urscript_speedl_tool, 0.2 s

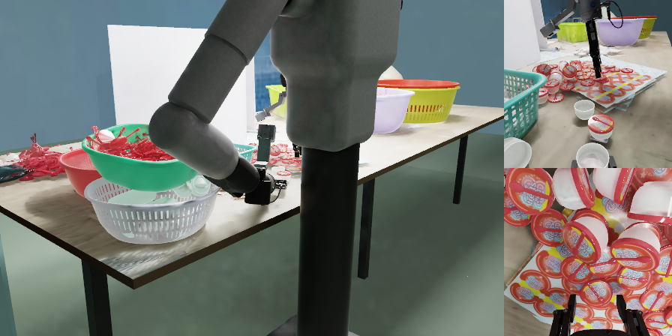R 162 339 1490, 12 98 -15, 39 9 92, 51. L 61 369 1219, 22 28 93, 97 1 -23, 39. Camera 384, 0 26 97, 100 0 0

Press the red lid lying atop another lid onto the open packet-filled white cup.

speedl(in_tool([0.001, -0.001, 0.026, 0.00, 0.00, 0.00]), a=5) # right
rq_move(69) # right
speedl(in_tool([0.000, 0.000, 0.000, 0.00, 0.00, 0.00]), a=5) # left
rq_move(124) # left
